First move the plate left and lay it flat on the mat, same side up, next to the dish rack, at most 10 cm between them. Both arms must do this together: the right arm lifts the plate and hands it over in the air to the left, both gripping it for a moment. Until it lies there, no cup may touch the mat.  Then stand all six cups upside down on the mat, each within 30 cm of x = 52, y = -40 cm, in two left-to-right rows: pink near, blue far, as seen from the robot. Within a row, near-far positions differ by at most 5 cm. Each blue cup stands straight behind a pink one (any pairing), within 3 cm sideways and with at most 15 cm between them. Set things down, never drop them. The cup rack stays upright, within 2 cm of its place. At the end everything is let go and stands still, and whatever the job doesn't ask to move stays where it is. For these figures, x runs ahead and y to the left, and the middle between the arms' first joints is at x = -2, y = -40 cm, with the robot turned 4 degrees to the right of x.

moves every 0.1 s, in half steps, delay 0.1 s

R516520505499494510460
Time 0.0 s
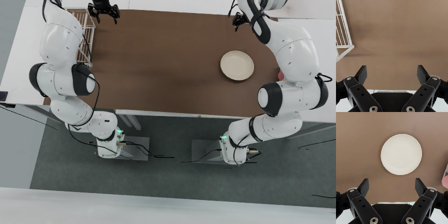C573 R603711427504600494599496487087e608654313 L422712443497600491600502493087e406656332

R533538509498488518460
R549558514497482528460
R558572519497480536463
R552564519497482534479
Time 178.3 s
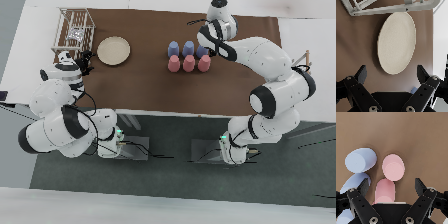C573 R563747424506600499526497404087e600654315 L389761419539565565533424556087e405659285

R490444483499496510500
R490478483497496510500
R490494483497496510500
R490496483497494510500
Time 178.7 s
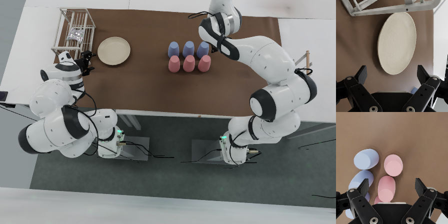C573 R563738424507600500526498403087e600654312 L389761419539565565533424556087e405659285

R490496483497494510500
R493494485497496508500
R497494486
R499496488
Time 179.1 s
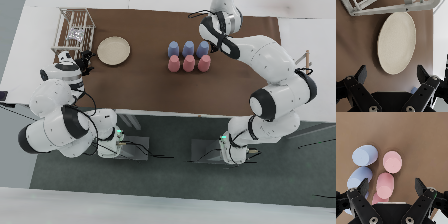C573 R562738423503600498528498404087e600654312 L389761419539565565533424556087e405659285

R501498492
R501500494
hold
hold
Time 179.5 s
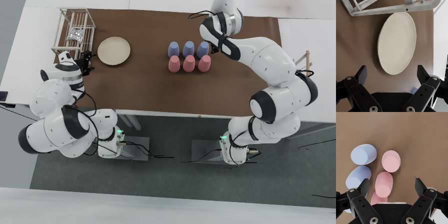C573 R562738422502600498528498404087e599654310 L389761419539565565533424556087e405659285

hold
R500502504
R498500504
R498500504
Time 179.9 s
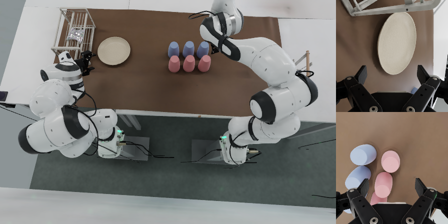C573 R562738422502600498528498404087e599654310 L389761419539565565533424556087e405659285

R498500504
R498500504
R498500504
R498500504
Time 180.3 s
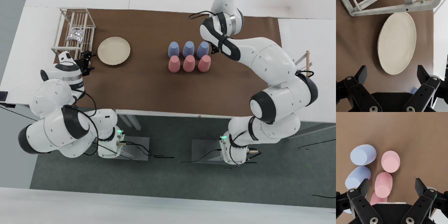C573 R562738422502600498528498404087e599654310 L389761419539565565533424556087e405659285

R498500504
R498500504
R498500504
R498500504
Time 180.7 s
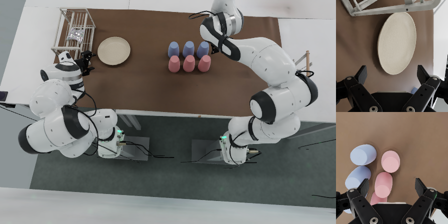C573 R562738422502600498528498404087e599654310 L389761419539565565533424556087e405659285

R498500504
R498500504
R498500504
done
